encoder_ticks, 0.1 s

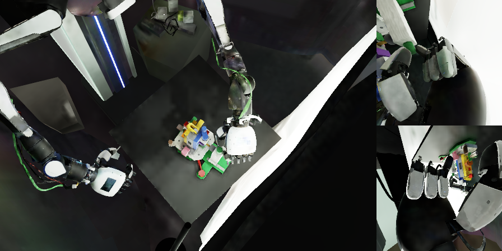R joints -47 -37 73 -56 31 42, 396 -297 126, -19 88 -44, -96 -7 28, 54, tips 35 114 71, 39 35 78, 22 74 5, 36 74 -9, 47 74 -25. L joints 7 -100 122 -45 24 98, 609 -27 145, -34 -67 -65, 91 -40 -7, 11, tips 43 -89 73, 42 -49 75, 28 -73 16, 41 -70 3, 56 -67 -11. Camera 691 -271 1244, -19 19 -96, 70 71 0
1513,1626,2884,1415,2396,2524,54,35,114,71,39,35,78,22,74,5,36,74,-9,47,74,-25,2126,905,3437,1535,2320,3160,11,43,-89,73,42,-49,75,28,-73,16,41,-70,3,56,-67,-11

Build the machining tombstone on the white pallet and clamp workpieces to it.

1513,1626,2884,1415,2396,2524,60,35,114,71,39,36,78,22,74,5,36,74,-9,47,74,-25,2127,904,3434,1504,2346,3188,1,43,-89,72,42,-48,75,28,-73,16,41,-70,3,56,-67,-11
